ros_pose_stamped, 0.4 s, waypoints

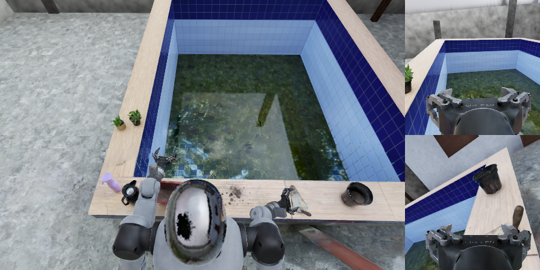R 285 -545 126, 43 -84 -35, -83 -20 -52, 102. L 547 211 209, 95 -17 -27, -16 -99 3, 102. Camera -112 -18 1330, 56 1 -83, 2 -100 -1
right_pose: {position: {x: 0.2849, y: -0.5450, z: 0.1257}, orientation: {x: 0.544, y: -0.615, z: 0.553, w: 0.143}}
right_gripper: {position: 0.1018}
left_pose: {position: {x: 0.5468, y: 0.2112, z: 0.2092}, orientation: {x: 0.795, y: -0.058, z: 0.601, w: 0.061}}
left_gripper: {position: 0.1018}

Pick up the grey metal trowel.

right_pose: {position: {x: 0.2042, y: -0.5603, z: 0.0841}, orientation: {x: 0.484, y: -0.708, z: 0.482, w: 0.178}}
